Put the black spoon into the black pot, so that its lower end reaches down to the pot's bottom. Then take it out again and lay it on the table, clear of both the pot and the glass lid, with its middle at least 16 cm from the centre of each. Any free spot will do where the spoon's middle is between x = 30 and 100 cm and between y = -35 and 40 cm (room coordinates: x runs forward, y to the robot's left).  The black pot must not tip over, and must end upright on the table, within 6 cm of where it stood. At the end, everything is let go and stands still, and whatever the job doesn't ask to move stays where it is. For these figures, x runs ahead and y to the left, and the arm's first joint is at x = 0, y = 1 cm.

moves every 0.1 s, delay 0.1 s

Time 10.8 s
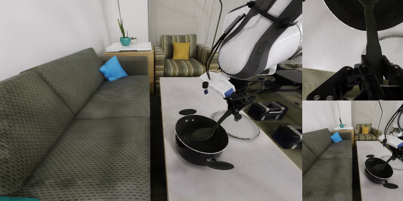C533 R581581347533594503487501599026e571438260

R495523508503500489490
R501522509502500495490
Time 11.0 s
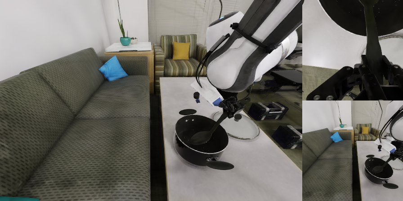C533 R578583347539592505486501599026e568443258

R505520509
R506517508
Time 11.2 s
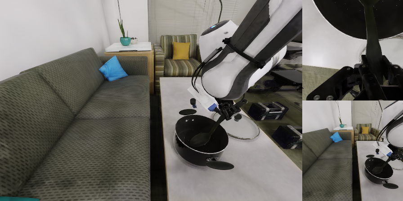C533 R579587347542591506486500599026e566447257

R503515506
R501514505
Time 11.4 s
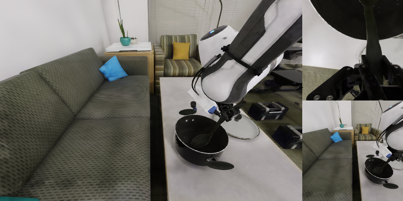C533 R579589348543590506486500599026e566450258

R499513504
R499512503
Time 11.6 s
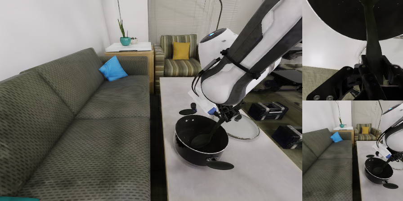C533 R580590349543590506486500599026e566451258

R499511502
R499511501
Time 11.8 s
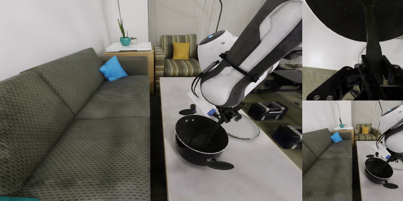C533 R580591349543590506485500599026e566452258

R499510501
R498508501
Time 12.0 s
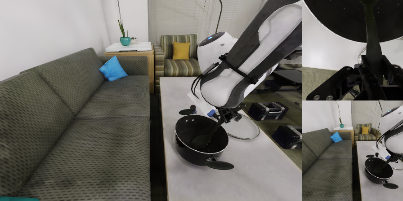C533 R580591349543590506485500599026e566452259

R498508501
R498507500
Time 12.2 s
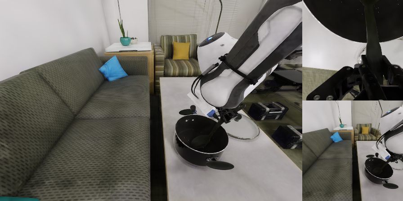C533 R580592349543590507485500599026e566453259

R498507500
R498507500
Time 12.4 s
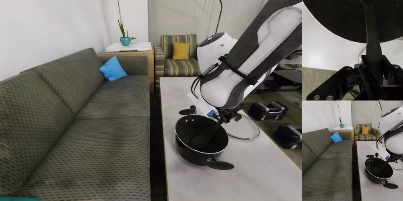C533 R580592349543590507485500599026e567453259

R498507500
R498505500
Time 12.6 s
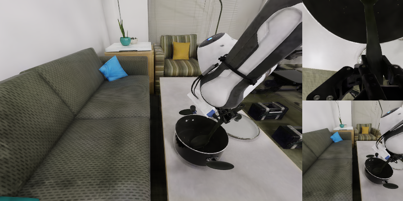C533 R580592349543590506486500599026e567453259

R498503500
R498502500
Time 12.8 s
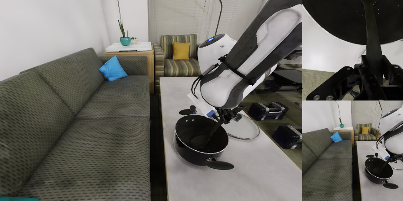C533 R580593349542591505486500599026e568453260

hold
hold
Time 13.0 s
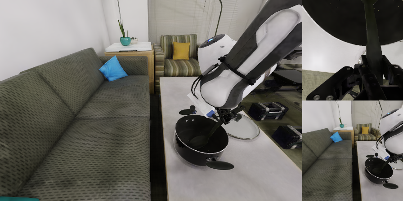C533 R579593349542591505486501599026e568453260

hold
hold
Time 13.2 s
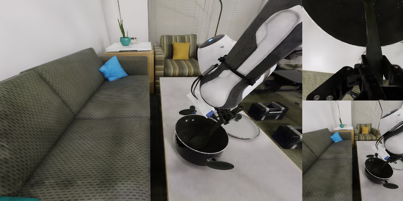C533 R579594349542591505486500599026e568454260

hold
hold
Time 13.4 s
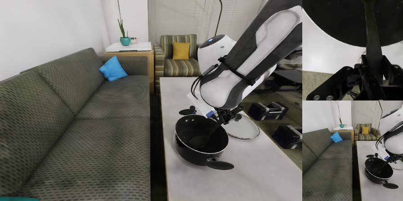C533 R579594349541591506486500599026e568454260

hold
R502489500
R504479500499499501490
R512466501497498507490
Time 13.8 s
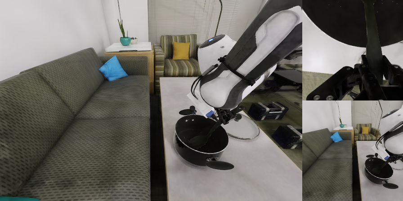C533 R579593350541591506486500599026e568453260

R520454500495496512490
R530448495493495518490
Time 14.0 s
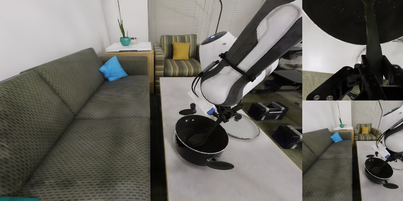C533 R581590352538592507484499599026e569449261

R536447489491494523490
R538452480490493525490
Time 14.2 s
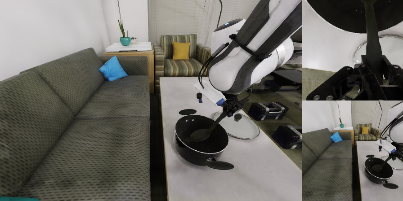C533 R586584354530595505482500598026e575441265

R538457473490493526490
R526466472492494520490
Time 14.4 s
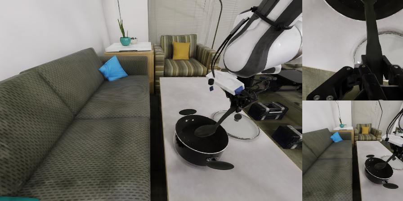C533 R594579353518598501479502598026e584433269

R524475467493493519490
R523483464494493519490
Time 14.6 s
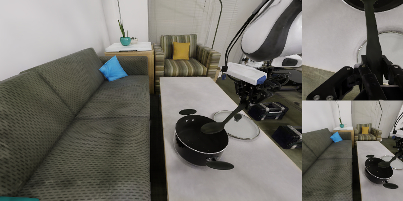C533 R599575351508600498477504597026e593426272

R519489465495493517490
R525497465495494516490
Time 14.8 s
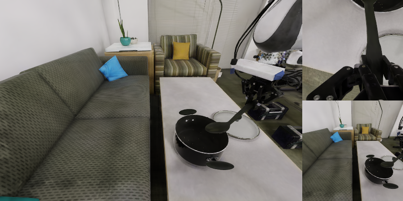C533 R603575347499600495474504596026e601423273

R527502465495494516490
R526507465495494516490
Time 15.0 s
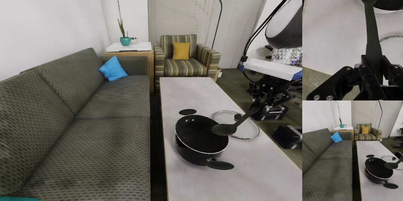C533 R607576343492599493472505596026e608421275

R525515467496494516490
R523520470496494516490
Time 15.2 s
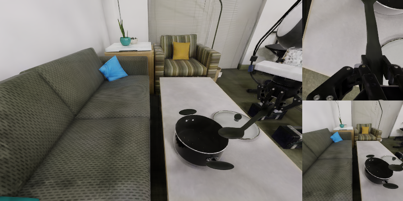C533 R612579339485598491469504595026e616421277

R520526472496494515490
R516534475495494515490
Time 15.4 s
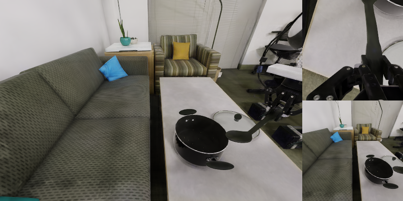C533 R617582336478597489467503594026e624423279

R511540477494494515490
R508543483495494515490
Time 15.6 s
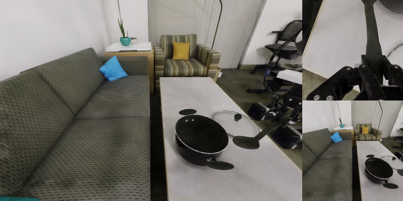C533 R620586333474596487465503594026e628425280

R505546489495494515490
R503548492496495516490
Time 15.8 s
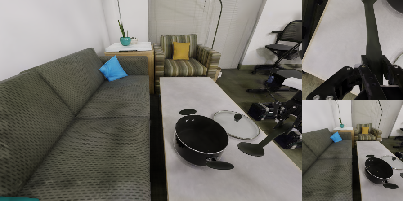C533 R623594329467593483462503593026e635432282

R502549494496495516490
R501550496496495514490
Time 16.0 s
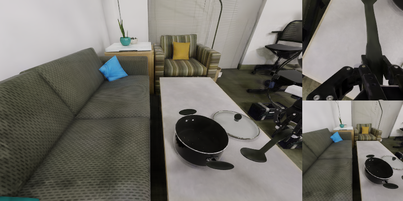C533 R624599328462591481461503592026e639437283

R500551497496496513490
R498543498497496510490
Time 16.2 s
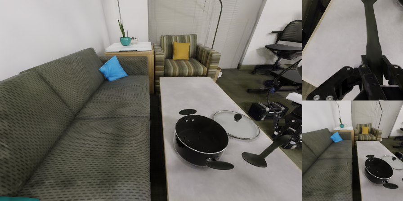C533 R625607327456587479459501591026e643447285

R498541498498496507490
R498540498498496505490
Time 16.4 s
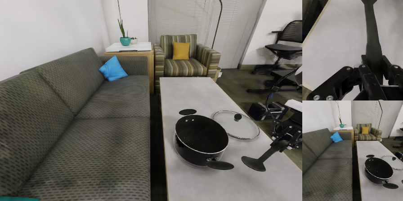C533 R626614326453586478459501591026e645454285

R498537498498497504490
R498534497499497503490
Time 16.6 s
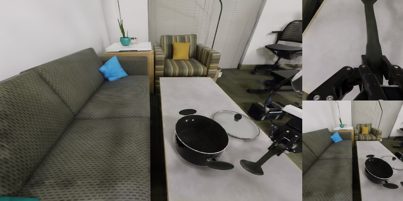C533 R626619326452585478459500591026e646460285

R498528497499497502490
R498523498499497502490
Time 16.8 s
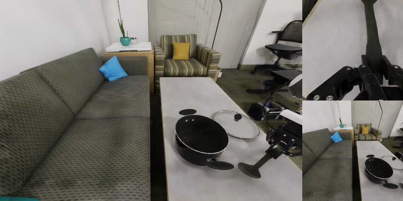C533 R626623326452585478459500591026e646463285

R498516499499497502490
R498512499499497502490
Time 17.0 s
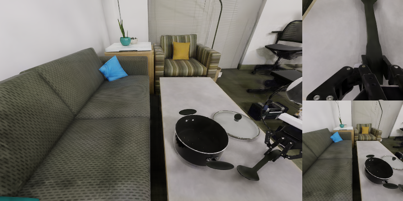C533 R626627326452585478459500591026e646467284

R498508499498497502490
R498505498498497502490
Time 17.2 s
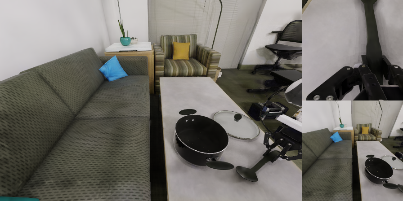C533 R626629326452585479459500591026e646469284

R498502497498497502490
R498502496498497501490
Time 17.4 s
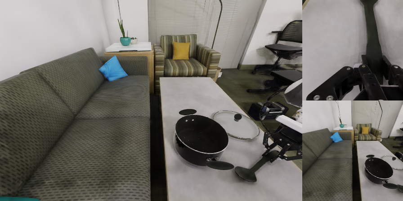C533 R626629327451585479459499591026e646470284

R498501495498497501490
R498501495498497501490
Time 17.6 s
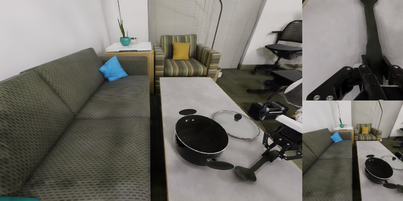C533 R626629327451585479459499591026e646470284

R498501495498497501490
R498502495498498501490
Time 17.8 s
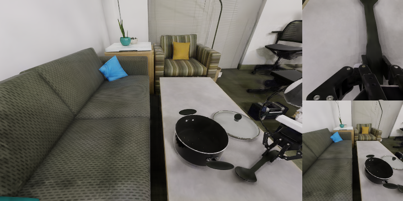C533 R626629326451584477457499590026e646470284

R499502496
R499502497
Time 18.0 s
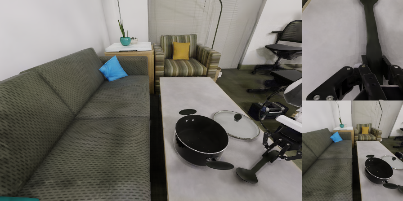C533 R626629326451584476456500590026e646471284

R499503498499501500516
R499503498499501500516
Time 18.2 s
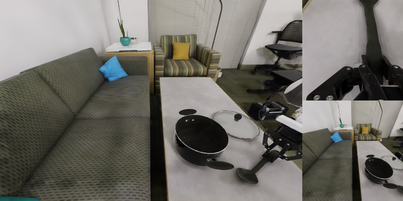C533 R626629326451584476456500590026e646471284

R499501498499500500526
R500499499500500500520
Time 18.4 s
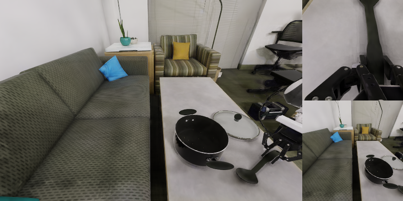C533 R625630325451584476456500590036e646471284

R501486503501500500516
R501474505501500499507
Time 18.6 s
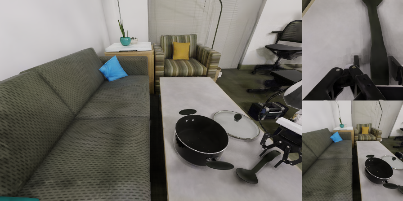C533 R625631324451583475456501590052e646472284

R501454505501500499506
R502437503
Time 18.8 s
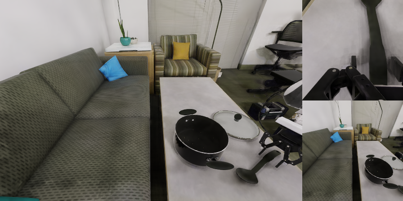C533 R625629325451584476456500590057e646470284

R502426500
R502422496
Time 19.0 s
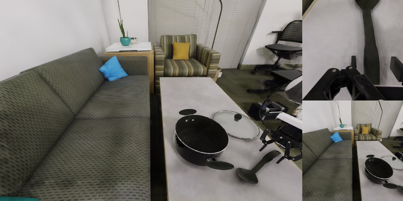C533 R625622327451584476456500590057e646464284

R501431492
R500443489
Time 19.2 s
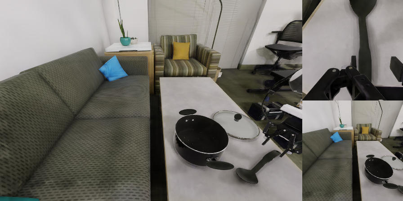C533 R626613329451584476456500590057e647456285

R499459487
R499472487
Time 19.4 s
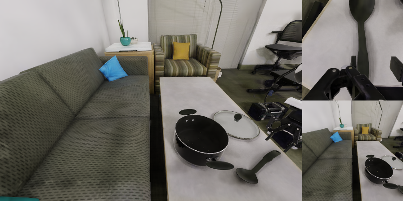C533 R626608328452584476455500590057e647451284

R499481489
R500485491
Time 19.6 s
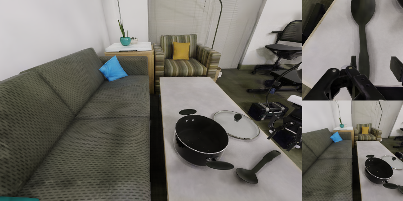C533 R625607327452584475455501589057e647449284

R500485494
R500486496
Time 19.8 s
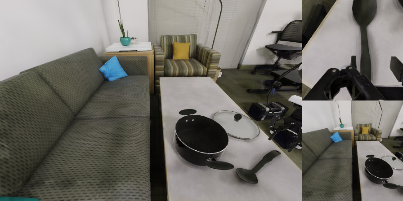C533 R625606326451584475455501589057e647448284

R500489497
R500494496
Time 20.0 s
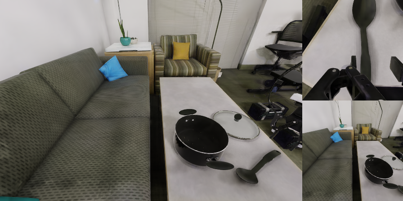C533 R625603326451584475456501590057e647446284

R500500497
R501503498
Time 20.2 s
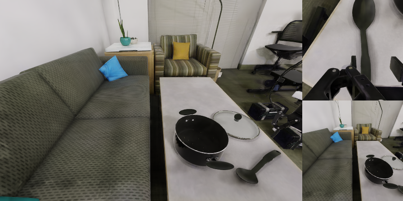C533 R625602325451584475457501590057e647444284

R501505500
R501504501
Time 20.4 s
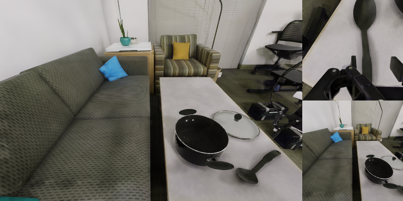C533 R625602325451584476457501590057e647444283

R500504502
R500504502
